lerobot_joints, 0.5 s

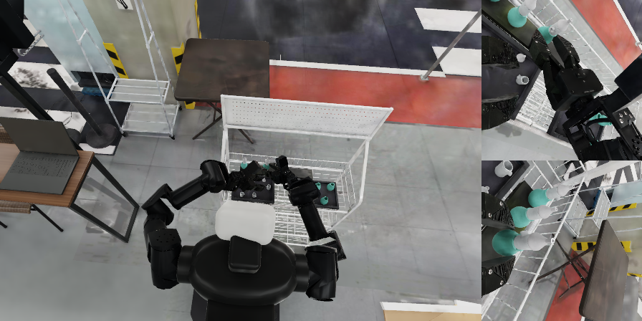R joints -20 -22 21 -99 -18 51 15, 587 -104 96, 67 46 -59, 56 -83 -1, 37. L joints -47 28 -54 -110 60 66 9, 457 -78 153, 35 -59 -73, -86 -51 0, 34. Camera -101 12 1335, 50 2 -87, 7 -100 2
{"right_j1.pos": -19.5, "right_j2.pos": -22.1, "right_j3.pos": 21.0, "right_j4.pos": -99.2, "right_j5.pos": -18.1, "right_j6.pos": 51.1, "right_j7.pos": 15.4, "right_grip.pos": 40, "left_j1.pos": -46.5, "left_j2.pos": 27.6, "left_j3.pos": -53.7, "left_j4.pos": -110.3, "left_j5.pos": 59.6, "left_j6.pos": 66.4, "left_j7.pos": 8.7, "left_grip.pos": 36}

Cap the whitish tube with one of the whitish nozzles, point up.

{"right_j1.pos": -20.8, "right_j2.pos": -20.7, "right_j3.pos": 22.3, "right_j4.pos": -93.2, "right_j5.pos": -16.6, "right_j6.pos": 46.6, "right_j7.pos": 15.8, "right_grip.pos": 0, "left_j1.pos": -46.5, "left_j2.pos": 27.6, "left_j3.pos": -53.7, "left_j4.pos": -110.3, "left_j5.pos": 59.6, "left_j6.pos": 66.4, "left_j7.pos": 8.7, "left_grip.pos": 38}
